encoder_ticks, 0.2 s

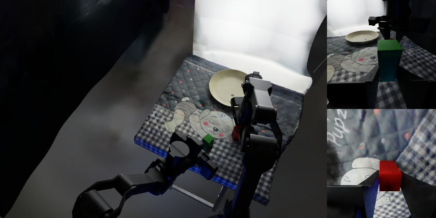R joints -30 113 82 -60 0 74, 311 -428 50, -1 1 -100, -97 24 2, 28. L joints -61 131 73 40 3 0, 280 -284 70, 41 -86 -30, -90 -43 1, 24. Camera -123 -13 959, 55 -16 -82, -28 -96 0
1708,3330,2978,1363,2044,2887,28,1350,3539,2882,2504,2082,2052,24

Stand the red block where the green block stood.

1708,3310,3042,1279,2044,2887,18,1350,3539,2882,2504,2082,2052,13
